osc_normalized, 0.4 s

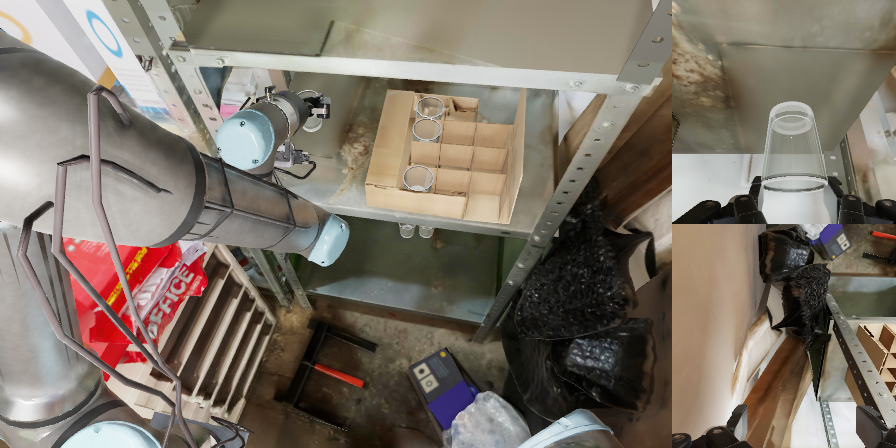R 376 -370 425, 50 0 -87, 0 100 0, 87. L 683 256 107, 83 0 -56, 0 100 0, 53. Camera 72 -1 751, 46 19 -87, 20 -97 -11

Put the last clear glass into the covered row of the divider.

[0.000, 0.000, 0.000, 0.000, 0.000, 0.000, -1.00, -0.040, -0.120, 0.072, 0.005, -0.035, -0.001, 0.71]
